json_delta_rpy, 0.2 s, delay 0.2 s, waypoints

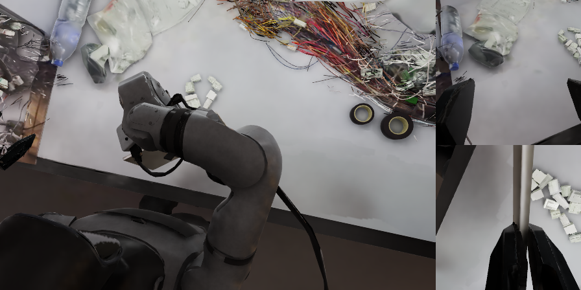R 207 -5 158, -21 -8 -98, 79 57 -22, 6. L 161 286 246, 77 -27 -58, -33 -94 0, 80. Camera 188 -175 713, 2 16 -99, 18 -97 -16

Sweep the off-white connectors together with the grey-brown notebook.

{"right": {"position": {"x": 3.7, "y": -32.6, "z": -29.4}, "rotation": {"roll": -6.5, "pitch": 9.0, "yaw": -32.6}, "grip": 0.00}, "left": {"position": {"x": 0.1, "y": 0.0, "z": 0.1}}}
